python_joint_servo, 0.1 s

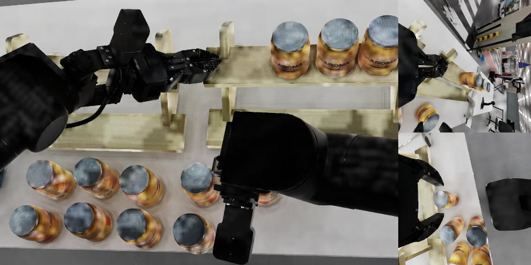R joints -68 -46 105 -108 44 0 64, 363 -148 90, 17 -4 -99, 21 98 0, 85. L joints -45 20 -58 -70 27 21 -26, 561 -64 151, 37 -75 -55, -90 -44 -1, 0. Camera 158 -192 853, 35 19 -92, 4 -98 -19
right.servo_j([-1.191, -0.795, 1.840, -1.881, 0.766, -0.006, 1.112])
right.gripper.move(0.085)
left.servo_j([-0.778, 0.349, -1.010, -1.215, 0.478, 0.360, -0.448])
left.gripper.move(0.000)

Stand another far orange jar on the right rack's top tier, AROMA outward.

right.servo_j([-1.166, -0.757, 1.855, -1.803, 0.779, -0.013, 1.069])
left.servo_j([-0.771, 0.347, -1.019, -1.201, 0.476, 0.370, -0.445])
